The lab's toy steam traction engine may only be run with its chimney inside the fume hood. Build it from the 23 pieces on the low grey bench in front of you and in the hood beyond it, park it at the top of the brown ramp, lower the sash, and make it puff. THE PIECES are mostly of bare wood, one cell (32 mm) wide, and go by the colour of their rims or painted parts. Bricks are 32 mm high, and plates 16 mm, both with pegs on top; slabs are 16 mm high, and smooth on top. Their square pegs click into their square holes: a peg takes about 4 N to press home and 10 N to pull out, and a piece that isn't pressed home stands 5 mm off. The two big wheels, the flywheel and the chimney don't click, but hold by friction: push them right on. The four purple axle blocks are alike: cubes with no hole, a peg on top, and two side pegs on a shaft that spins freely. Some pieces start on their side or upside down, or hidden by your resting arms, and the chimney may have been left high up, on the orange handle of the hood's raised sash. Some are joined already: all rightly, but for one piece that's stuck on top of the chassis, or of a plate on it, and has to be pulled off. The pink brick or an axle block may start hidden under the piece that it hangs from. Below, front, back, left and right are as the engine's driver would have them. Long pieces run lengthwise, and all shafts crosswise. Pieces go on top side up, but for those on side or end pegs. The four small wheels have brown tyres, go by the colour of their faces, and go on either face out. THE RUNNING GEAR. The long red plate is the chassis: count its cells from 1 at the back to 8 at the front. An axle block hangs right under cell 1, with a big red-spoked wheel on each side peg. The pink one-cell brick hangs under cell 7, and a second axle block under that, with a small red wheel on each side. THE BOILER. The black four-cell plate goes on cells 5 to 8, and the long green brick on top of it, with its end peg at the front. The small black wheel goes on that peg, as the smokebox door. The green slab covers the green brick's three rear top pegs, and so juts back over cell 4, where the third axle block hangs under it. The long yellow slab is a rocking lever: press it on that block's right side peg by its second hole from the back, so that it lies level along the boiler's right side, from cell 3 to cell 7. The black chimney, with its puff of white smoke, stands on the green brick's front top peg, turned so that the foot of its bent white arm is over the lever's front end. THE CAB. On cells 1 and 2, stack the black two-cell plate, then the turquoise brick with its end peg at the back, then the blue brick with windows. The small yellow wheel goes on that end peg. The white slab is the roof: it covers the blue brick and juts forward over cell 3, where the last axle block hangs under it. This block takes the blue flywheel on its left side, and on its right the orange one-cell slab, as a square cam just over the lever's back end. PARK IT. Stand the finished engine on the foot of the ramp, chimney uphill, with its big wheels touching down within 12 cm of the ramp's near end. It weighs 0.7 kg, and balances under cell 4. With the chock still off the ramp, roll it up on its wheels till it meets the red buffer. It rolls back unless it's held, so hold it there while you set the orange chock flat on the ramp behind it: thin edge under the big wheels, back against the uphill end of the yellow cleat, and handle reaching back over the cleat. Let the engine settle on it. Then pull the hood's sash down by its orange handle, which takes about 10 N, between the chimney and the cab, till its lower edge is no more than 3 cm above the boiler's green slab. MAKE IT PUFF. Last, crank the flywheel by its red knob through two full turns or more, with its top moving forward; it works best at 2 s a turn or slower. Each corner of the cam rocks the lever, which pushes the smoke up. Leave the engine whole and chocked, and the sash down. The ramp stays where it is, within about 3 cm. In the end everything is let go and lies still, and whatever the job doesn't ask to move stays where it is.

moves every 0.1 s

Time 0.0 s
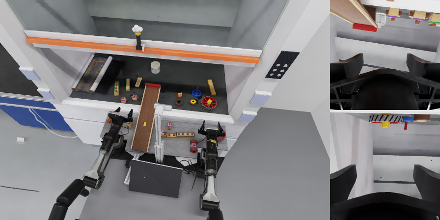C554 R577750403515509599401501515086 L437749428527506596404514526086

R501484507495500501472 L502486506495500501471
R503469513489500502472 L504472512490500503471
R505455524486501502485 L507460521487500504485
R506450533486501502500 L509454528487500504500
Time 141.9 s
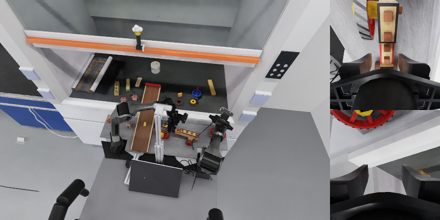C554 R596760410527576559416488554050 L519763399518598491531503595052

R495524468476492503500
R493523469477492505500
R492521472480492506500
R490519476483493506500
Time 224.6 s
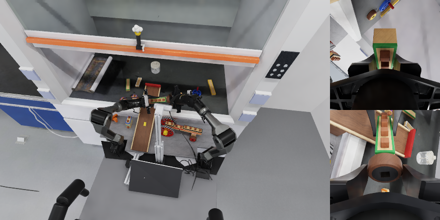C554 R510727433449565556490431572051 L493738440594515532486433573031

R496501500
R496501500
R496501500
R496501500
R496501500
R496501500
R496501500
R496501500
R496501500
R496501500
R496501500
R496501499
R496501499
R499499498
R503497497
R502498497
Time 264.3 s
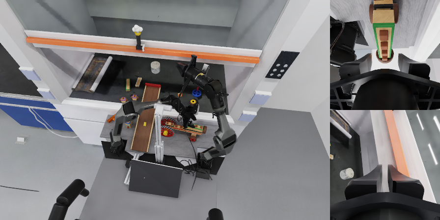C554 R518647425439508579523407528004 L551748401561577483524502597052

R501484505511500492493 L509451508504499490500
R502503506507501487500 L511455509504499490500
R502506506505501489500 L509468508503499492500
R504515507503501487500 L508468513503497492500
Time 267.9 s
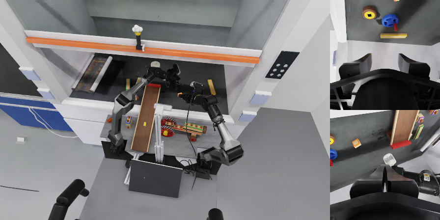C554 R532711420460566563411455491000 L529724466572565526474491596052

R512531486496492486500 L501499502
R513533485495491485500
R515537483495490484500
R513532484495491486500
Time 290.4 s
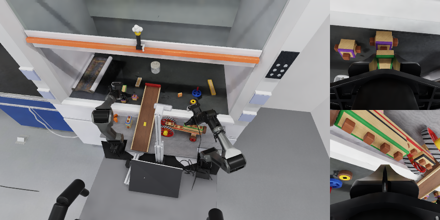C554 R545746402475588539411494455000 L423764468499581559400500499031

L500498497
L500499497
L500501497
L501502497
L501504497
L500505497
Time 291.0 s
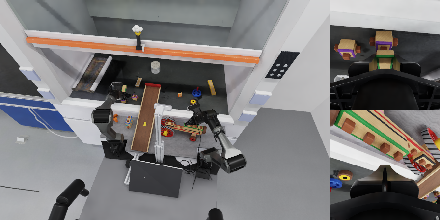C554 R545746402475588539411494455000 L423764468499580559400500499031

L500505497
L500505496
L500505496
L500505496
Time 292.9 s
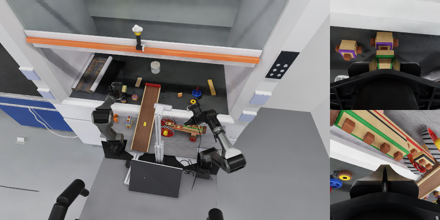C554 R545746402475588539411494455000 L423764467499581559400500499031

L500498496
L500499497
L499495502
L499496503
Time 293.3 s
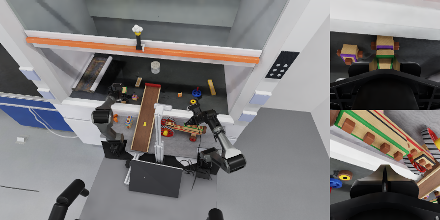C554 R545746402475588539411494455000 L423766465500582557400500499031

L499497502
L499498502
L499498502
L499497502
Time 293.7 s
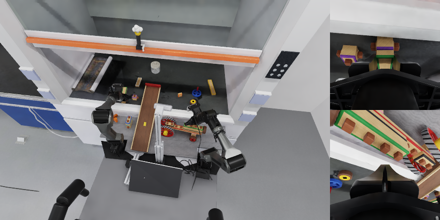C554 R545746402475588539411494455000 L423766465500582557400500499031

L499496502
L499496503
L499495503
L499495503
L499495503
L499495503
L499495503
L499496502
L499496502
L499496502
L500496502
L500496502
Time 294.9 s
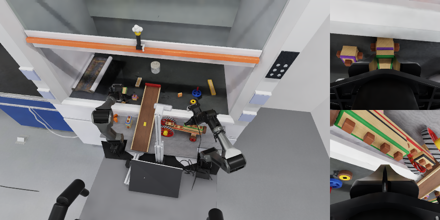C554 R545746402475588539411494455000 L423767465500582557400500499031

L500496502
L500497502
L500497502
L500497502
L500497502
L500497502
L500497502
L500497502
L500498502
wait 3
L499494504
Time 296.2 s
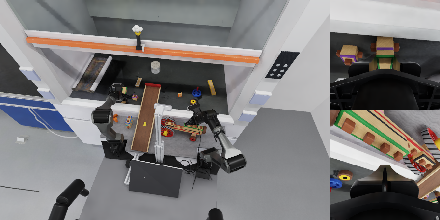C554 R545746402475588539411494455000 L423766466499582557400500499031

L497489507
L498489505
L499493500
L501498497
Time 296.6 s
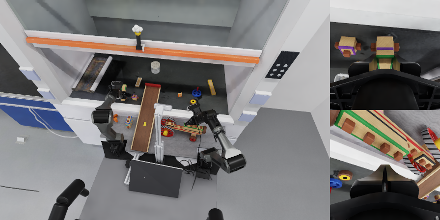C554 R545746402475588539411494455000 L423762468499581559400499499031

L501500497
L501500498
L501500498
L501501498
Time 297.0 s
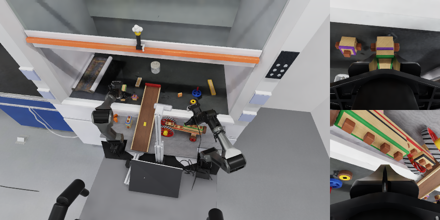C554 R545746402475588539411494455000 L423762468499581558400499499031

L500501498
hold
hold
hold
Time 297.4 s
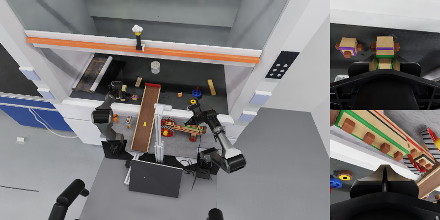C554 R545746402475588539411494455000 L423762467499582558400500499031

hold
L499502499501499499490
L498504499502498500490
L499506499
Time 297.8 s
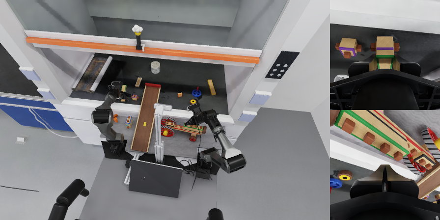C554 R545746402475588539411494455000 L422763467499582558400500498031

L499506500
L499506501
L499506501
L499507501
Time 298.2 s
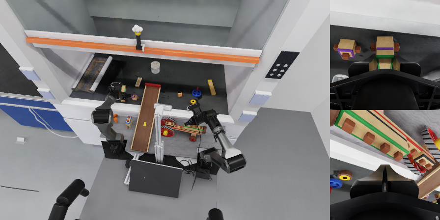C554 R545746402475588539411494455000 L422764467499581559400501497031

L500507500
L500508500
L500508500
L500508501
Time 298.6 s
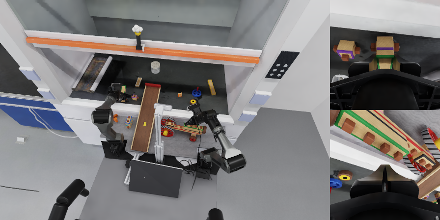C554 R545746402475588539411494455000 L422765467499581559400501497031

L500509501
L500508501
L500507500
L500506500
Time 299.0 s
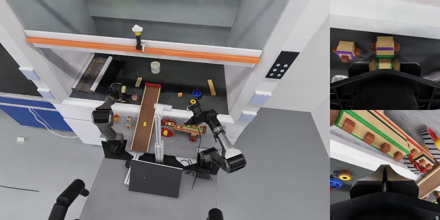C554 R545746402475588539411494455000 L422766467499580559400501497031

L500506500
L500506501
L500506501
L500504500
L500502500
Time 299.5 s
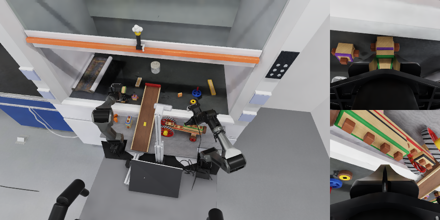C554 R545746402475588539411494455000 L422767467498581559400500497031

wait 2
L500514492495500500490
L500528484490500500490
L500528484490500500490
L500538475485500499490
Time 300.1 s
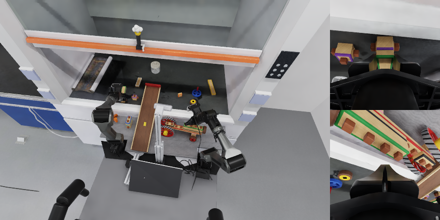C554 R545746402475588539411494455000 L422767467498580560400500497031

L500549465479500499490
L500548465479500500490
L500543466481500499490
L500529478487500499490
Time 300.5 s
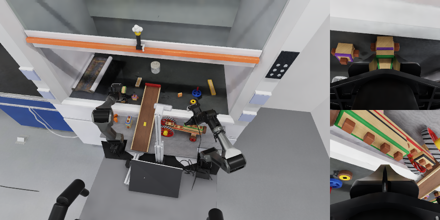C554 R545746402475588539411494455000 L422767467498580560400500498031

L499516489494500500490
L499507495498499499490
L499501501501499499490
L499503501
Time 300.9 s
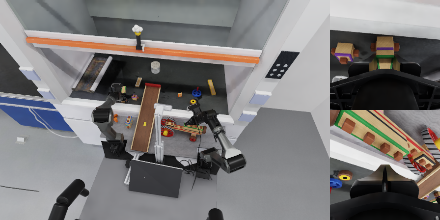C554 R545746402475588539411494455000 L422767468498580560400500498031

L499505499
L499505498
L499505498
L499505498
L499505498
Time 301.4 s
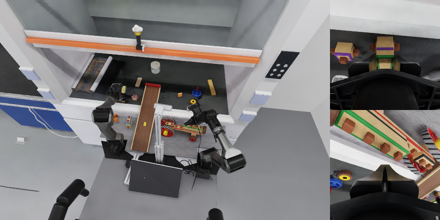C554 R545746402475588539411494455000 L422767468498579561400500498031

L500505498
L500504498
L500504498
L500504498
L500504498
L500504498
L500503498
L500503498
L500504498
L500504498
L500503498
L500503498
L500514492494500500490
L500524486490500500490
L500530481484500500490
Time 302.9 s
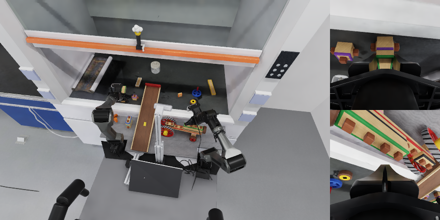C554 R545746402475588539411494455000 L422767468498579561400500497031

L500534476479500500490
L500531476481500500490
L500530476484500500490
L500530475489500500490
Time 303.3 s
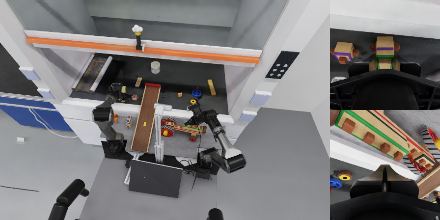C554 R545746402475588539411494455000 L422767468499581559400500497031

L500531475492500500490
L500532475494500500490
L500532475494500500490
L501532476489501498490
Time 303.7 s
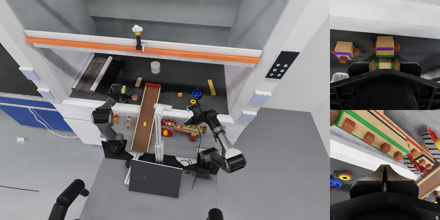C554 R545746402475588539411494455000 L422767468499576565400500497031

L502532477485501496490
L502532477481501497490
L502531477478500500490
L501531477480500503490
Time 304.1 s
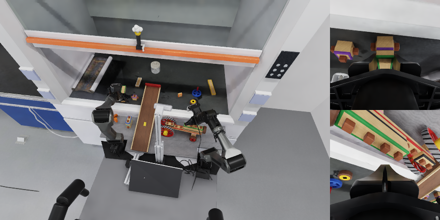C554 R545746402475588539411494455000 L422767468500579562400502497031

L499531476483499505490
L499524481489500503490
L499516487493500499490
L499507493497501499490
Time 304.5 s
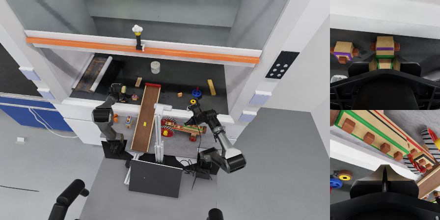C554 R545746402475588539411494455000 L422767468498579561400500497031

L500498500501501500490
hold
L500503499
L500503498
L499503498
L499503498
L499503498
L499503498
L499503498
L500503498
L500503498
L499503498
L499503498
L499503498
L501497498
L503490497498501501490
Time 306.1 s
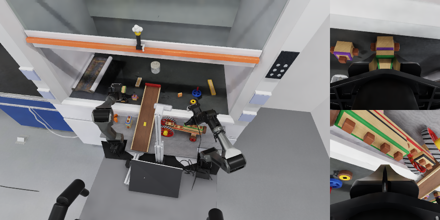C554 R545746402475588539411494455000 L422767468499579561400501497031

L502488497
L502487497
L502487499
L501487500
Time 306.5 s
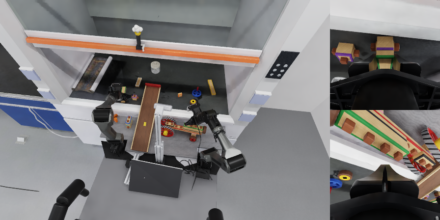C554 R545746402475588539411494455000 L422767467499582558400501497031

L501487501
L501487501
L501487501
L501487501
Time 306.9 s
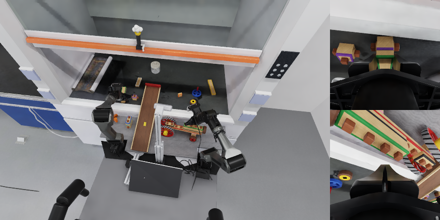C554 R545746402475588539411494455000 L422767467499582557400501497031

L501488502
L500489504503501500490
L500491504503501500490
L500494503
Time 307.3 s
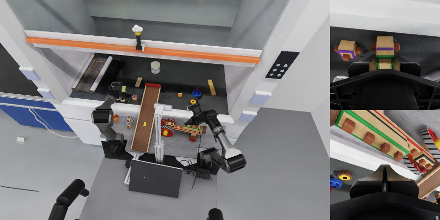C554 R545746402475588539411494455000 L422764467499581558400500498031

L500497501
hold
hold
hold
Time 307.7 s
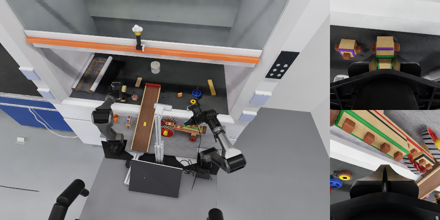C554 R545746402475588539411494455000 L423764467499581559400500499031

hold
hold
hold
L498502501
L496503501502499500490
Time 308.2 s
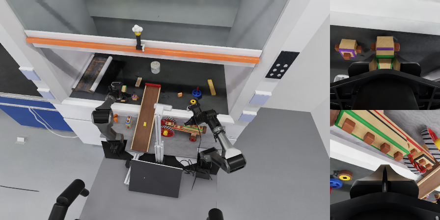C554 R545746402475588539411494455000 L423764467499581559400500499031

L497505501
L498507500
L499508499
L499509500
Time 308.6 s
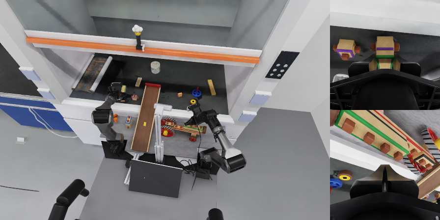C554 R545746402475588539411494455000 L422764467499580560400500498031

L499509500
L499509500
L500510500
L500510499
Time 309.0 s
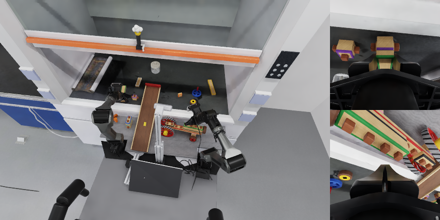C554 R545746402475588539411494455000 L422765468499579561400500498031

L500511499
L499511499
L499510500
L500509500
